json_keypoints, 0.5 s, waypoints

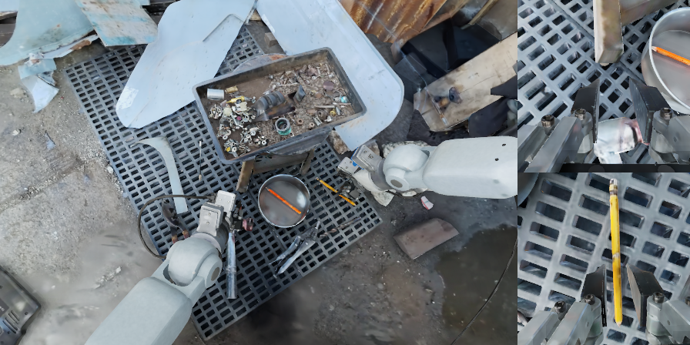R 454 -194 32, 12 14 -98, 79 -61 0, 19. L 405 126 93, 59 -32 -74, -30 -94 16, 25. Camera 160 192 1006, 34 -14 -93, -5 -99 13
{"right": {"points": [439.5, -211.4, 150.0, 438.0, -182.0, 32.0, 469.1, -206.2, 32.1]}, "left": {"points": [333.7, 164.8, 181.0, 398.2, 105.3, 96.2, 411.8, 147.4, 88.8]}}

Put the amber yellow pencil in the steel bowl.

{"right": {"points": [438.9, -211.5, 129.1, 437.2, -181.9, 11.1, 468.6, -206.3, 11.2]}, "left": {"points": [333.6, 164.7, 181.0, 398.0, 104.9, 96.1, 411.9, 147.7, 88.8]}}
